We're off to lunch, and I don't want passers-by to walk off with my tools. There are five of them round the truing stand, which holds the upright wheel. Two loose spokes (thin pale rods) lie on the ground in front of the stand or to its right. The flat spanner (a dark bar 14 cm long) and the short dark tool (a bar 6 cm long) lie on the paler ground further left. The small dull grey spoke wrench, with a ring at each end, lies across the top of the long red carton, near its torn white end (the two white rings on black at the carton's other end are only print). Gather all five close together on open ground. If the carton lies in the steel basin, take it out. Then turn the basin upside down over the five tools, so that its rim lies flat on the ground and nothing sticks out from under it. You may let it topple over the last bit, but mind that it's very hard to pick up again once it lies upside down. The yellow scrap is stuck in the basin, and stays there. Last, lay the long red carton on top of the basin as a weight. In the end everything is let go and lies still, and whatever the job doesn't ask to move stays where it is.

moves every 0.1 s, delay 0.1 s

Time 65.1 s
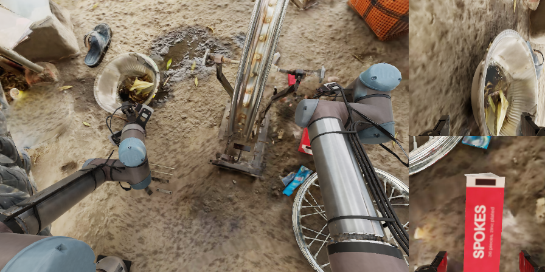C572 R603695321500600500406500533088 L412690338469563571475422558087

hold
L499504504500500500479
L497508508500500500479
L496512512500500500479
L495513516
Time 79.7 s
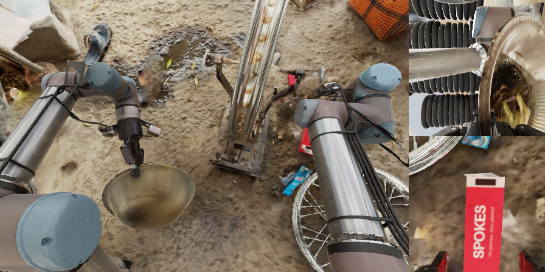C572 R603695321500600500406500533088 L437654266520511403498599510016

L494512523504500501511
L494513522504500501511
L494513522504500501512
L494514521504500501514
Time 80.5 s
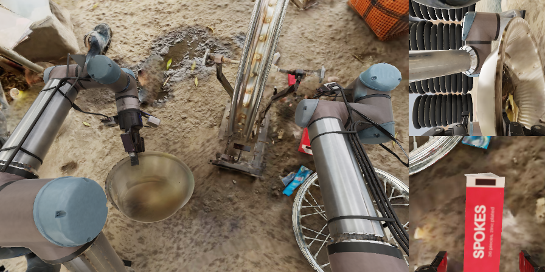C572 R603695321500600500406500533088 L434659276520516403497599516041

L494518519504500501512
L494519519504500502512
L494519518504500502512
L495520517505500502515
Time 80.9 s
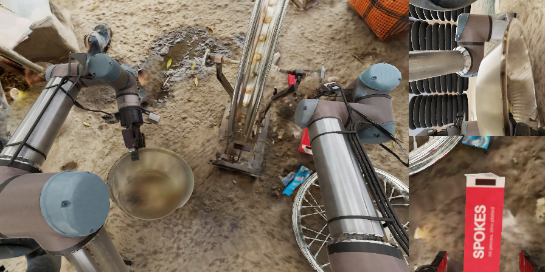C572 R603695321500600500406500533088 L433663281520519404496598519053

L495520516505500501512
L495521515505500501512
L495521514505500501512
L496522513504500501515
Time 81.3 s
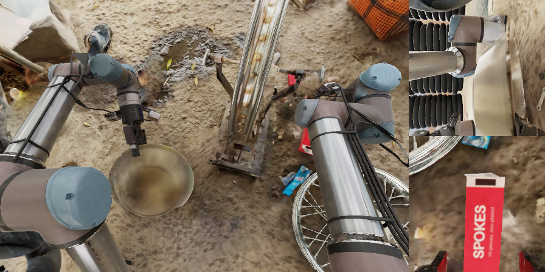C572 R603695321500600500406500533088 L432668284520523405495597522065

L496523512504500501513
L496523512504500501513
L496524511504500501513
L496524510504500501511
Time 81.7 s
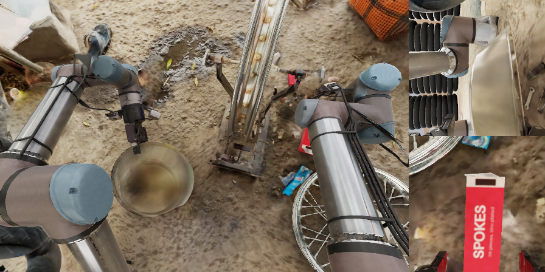C572 R603695321500600500406500533088 L431673287520526405494597525078

L497524510504500501507
L497525509504500501507
L497525508503500501507
L497525507
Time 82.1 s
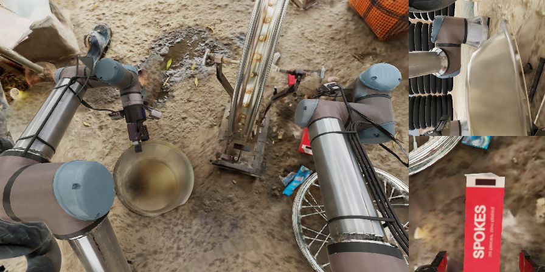C572 R603695321500600500406500533088 L431679289519529406494596528086

L497525507
L497525507
L497525507
L497524509501500501500
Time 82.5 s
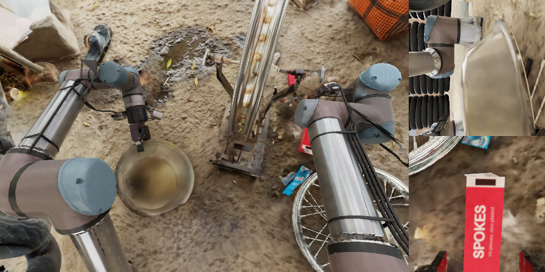C572 R603695321500600500406500533088 L430685291519530407493595529087

L496523511
L496522513503500501500
L496521514503500501500
L495519516504500501500
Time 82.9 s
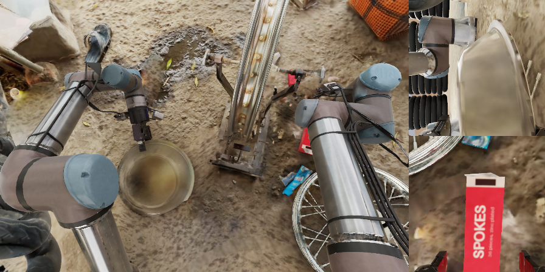C572 R603695321500600500406500533088 L430690293519531407493595530087

L495517518504500501500
L494515520504500501500
L494514521505500502500
L493512522504500501500
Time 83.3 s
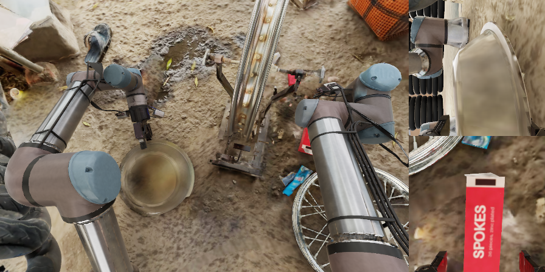C572 R603695321500600500406500533088 L429694296519534408492594533087

L493509523503500501500
L493507524
L493505523
L494504519
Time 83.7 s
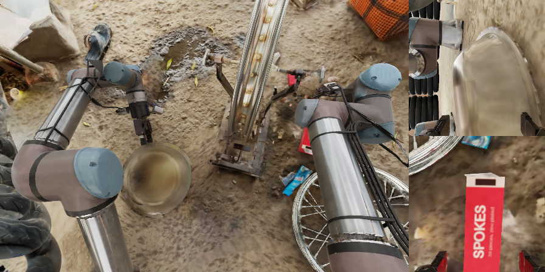C572 R603695321500600500406500533088 L427697302519536409492593535087

L494499518
L494495518
L494491519
L494489519
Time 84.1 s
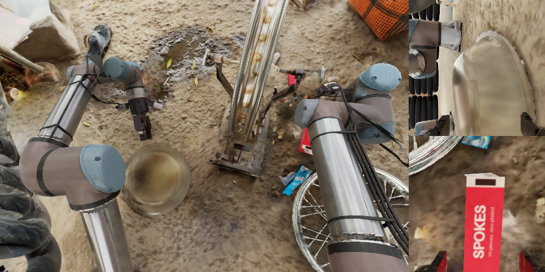C572 R603695321500600500406500533088 L426697306519536409491593535087

L495486517
L495484515
L496482514
L496484511
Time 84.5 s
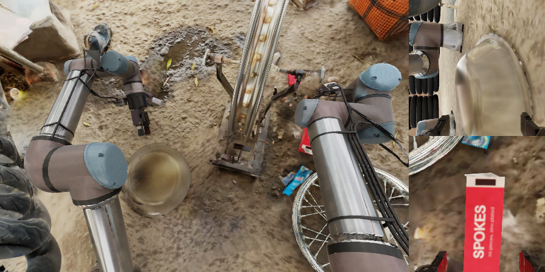C572 R603695321500600500406500533088 L425693310519536409491593535087

L497489508
L498493505
L498497503
L499499502
